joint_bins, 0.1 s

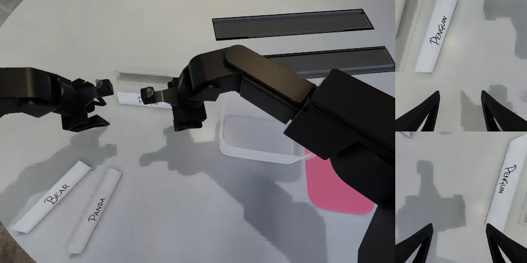R joints -85 12 91 -61 -78 50 57, 511 44 91, -2 39 -92, 98 17 5, 69. L joints 89 -48 -97 77 74 -44 -50, 519 233 89, 20 -34 -92, -96 -25 -12, 54. Camera 271 2 562, 39 -2 -92, -1 -100 2

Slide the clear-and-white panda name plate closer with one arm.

128 131 128 121 126 130 129 179 128 118 127 153 131 154 119 142
